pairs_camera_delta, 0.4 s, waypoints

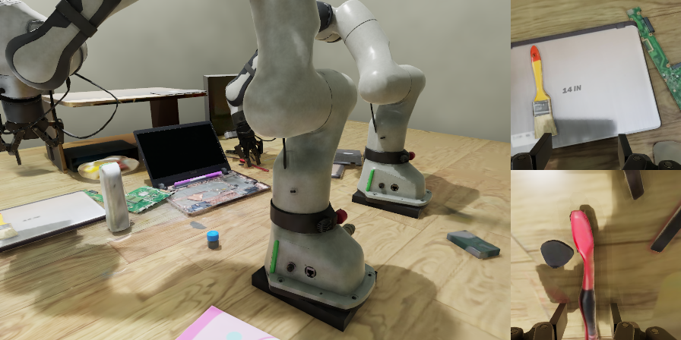R -5 -28 1391, 27 96 -2, 78 -20 59, 44. L -544 -28 804, -16 82 55, 84 -18 51, 65. Camera 437, 0 -95 -32

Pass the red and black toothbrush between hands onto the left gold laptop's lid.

R: grip=-42 | L: position x=+0 y=+0 z=+0 grip=-1
